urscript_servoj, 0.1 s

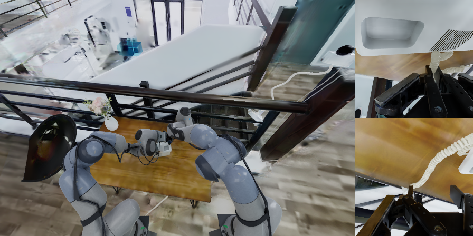R joints 41 41 -17 -96 20 156 -4, 694 22 96, 33 14 -93, -30 95 3, 65. L joints 42 51 -54 -130 16 187 53, 599 67 72, 35 -60 -72, 87 50 1, 11. Camera -54 20 1126, 63 1 -77, -1 -100 -2
servoj([0.7149, 0.7119, -0.2908, -1.6739, 0.3461, 2.7241, -0.0622]) # right
rq_move(67) # right
servoj([0.7404, 0.8911, -0.9465, -2.2775, 0.2809, 3.2606, 0.9228]) # left
rq_move(222) # left

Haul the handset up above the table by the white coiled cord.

servoj([0.6966, 0.9220, -0.3222, -1.3881, 0.3245, 2.6327, 0.0096]) # right
rq_move(68) # right
servoj([0.7679, 0.9531, -0.9661, -2.2832, 0.2992, 3.2775, 0.9513]) # left
rq_move(255) # left
